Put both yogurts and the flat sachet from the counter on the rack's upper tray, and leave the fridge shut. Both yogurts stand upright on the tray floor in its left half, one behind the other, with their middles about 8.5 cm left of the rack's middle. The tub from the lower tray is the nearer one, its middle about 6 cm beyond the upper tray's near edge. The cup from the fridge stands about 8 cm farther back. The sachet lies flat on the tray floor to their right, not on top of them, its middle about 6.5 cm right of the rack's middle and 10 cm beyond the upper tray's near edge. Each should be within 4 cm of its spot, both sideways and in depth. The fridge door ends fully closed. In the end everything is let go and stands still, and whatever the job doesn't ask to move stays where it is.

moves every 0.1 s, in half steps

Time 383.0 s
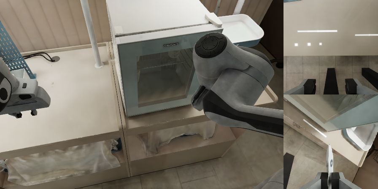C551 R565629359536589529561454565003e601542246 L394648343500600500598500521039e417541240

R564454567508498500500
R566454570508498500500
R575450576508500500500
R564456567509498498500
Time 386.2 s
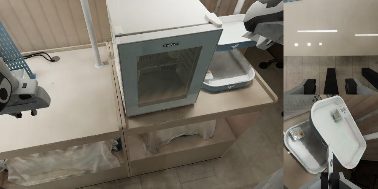C551 R625612426509580559538443573003e584541293 L394648343500600500598500521039e417541240

R536504597515470476500
R540508599515468476500
R539510605516466479500
R533506592516470481500
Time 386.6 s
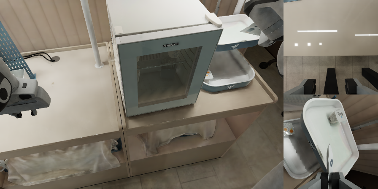C551 R628614436504576565523436573003e581545303 L394648343500600500598500521039e417541240

R536510599516468483500
R534514606516462483500
R531512594513468486500
R532524598515470487500
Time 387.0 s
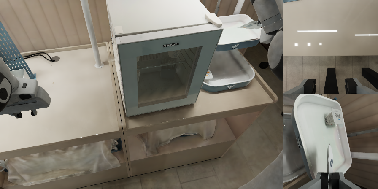C551 R631616447496570571506429570003e584551313 L394648343500600500598500521039e417541240

R531538602515470487500
R527538593512474488500
R525550584510480490500
R522556578508486491500
